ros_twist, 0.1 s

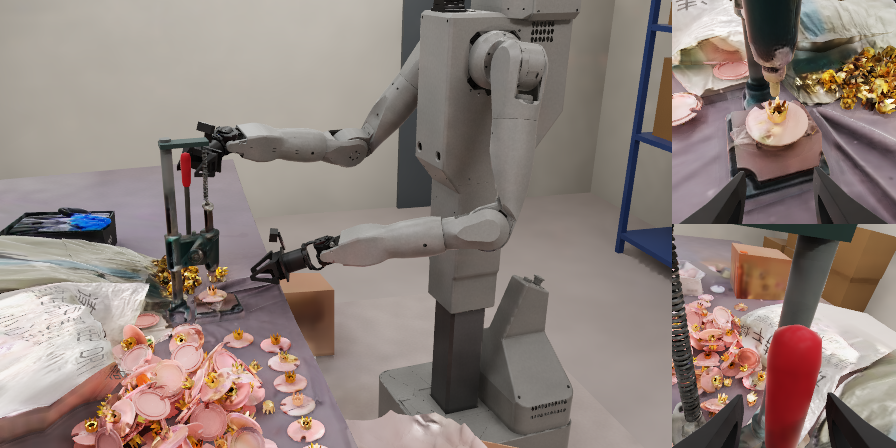R 823 -42 397, 63 76 -16, 77 -60 19, 51. L 675 48 112, 91 -27 -31, -29 -96 0, 40. Base. Camera 1046 1803 906, -31 -89 -34, -94 33 0

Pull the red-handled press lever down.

right_twist: {linear: {x: 0.016, y: 0.022, z: -0.008}, angular: {x: 0.00, y: 0.00, z: 0.00}}
right_gripper: {position: 0.051}
left_twist: {linear: {x: -0.058, y: 0.065, z: 0.028}, angular: {x: 0.06, y: -0.03, z: -0.11}}
left_gripper: {position: 0.042}
cmd_vel: {linear: {x: 0.000, y: 0.000}, angular: {z: 0.00}}
